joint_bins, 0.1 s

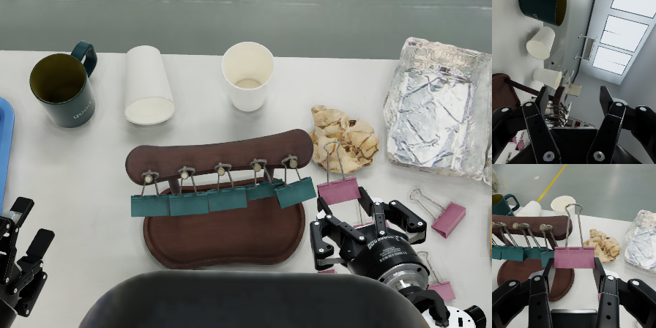R joints -10 -5 63 108 24 -31 13, 356 -125 197, 78 31 -55, 30 -95 -10, 50. L joints 27 21 -74 -96 -127 13 18, 320 249 213, 92 -31 -22, 28 16 95, 67. Camera 48 -13 1149, 35 1 -94, 2 -100 0

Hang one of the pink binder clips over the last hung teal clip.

131 128 119 130 130 128 141 25 128 128 128 128 128 128 128 195
